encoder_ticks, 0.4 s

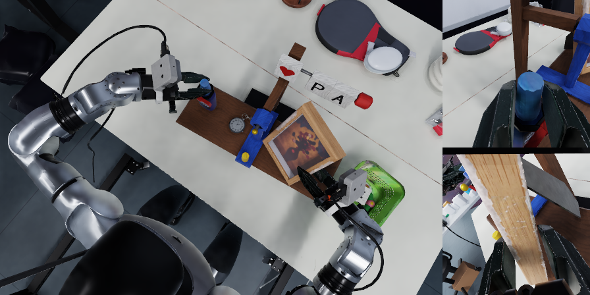R joints -39 -56 3 11 50 39 66, 325 -128 187, 31 92 -22, 85 -37 -37, 27. L joints -34 92 -19 -16 -84 17 -21, 333 142 234, 69 -68 -26, -71 -71 -3, 21. Camera 137 -44 833, 18 13 -98, 59 -81 0
1607,1415,2078,2175,2613,2494,2795,27,1666,3095,1834,1867,1093,2237,1807,21

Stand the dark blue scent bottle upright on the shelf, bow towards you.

1610,1430,2099,2222,2583,2449,2827,0,1675,3076,1821,1886,1122,2218,1786,0
